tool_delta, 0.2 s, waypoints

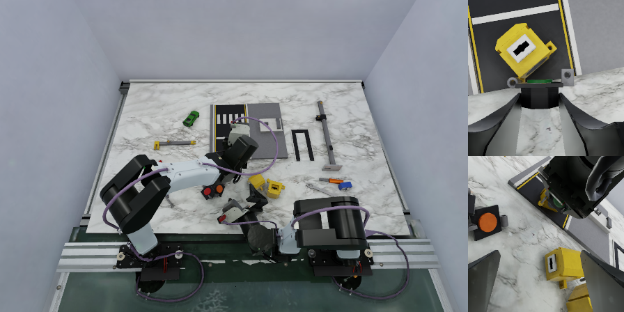R 25 760 288, -38 3 93, 75 -58 32, 85. L 10 775 438, 11 62 78, 99 -1 -13, 37. Camera 840, 0 87 49, 100 0 0

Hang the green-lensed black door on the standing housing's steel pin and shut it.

R500500500500500500501 L501502500500500501463
